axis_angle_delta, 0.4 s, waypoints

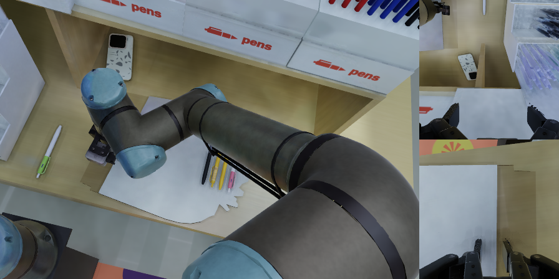R 283 155 25, 0 0 -100, 19 98 0, 30. L 382 348 423, 48 -1 -88, 4 100 0, 87. Camera 0 0 866, 40 -7 -91, 17 -97 15

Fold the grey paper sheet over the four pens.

right position: 0.1 0.0 -0.7; rotation: 0.38 0.13 -0.91 0.1; gripper: 2.9
left gripper: 8.8
